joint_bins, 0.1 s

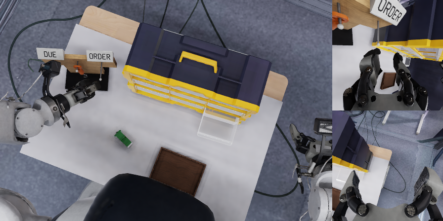R joints -96 -46 102 -118 -42 -4 49, 459 -337 321, 80 23 -56, 28 -96 0, 120. L joints -12 -23 70 -111 -48 -22 30, 363 287 208, 73 -41 -54, 23 -60 77, 26. Camera 204 -8 1376, 14 5 -99, 36 -93 0

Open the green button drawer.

128 128 128 128 128 128 128 255 142 119 120 132 131 117 146 51
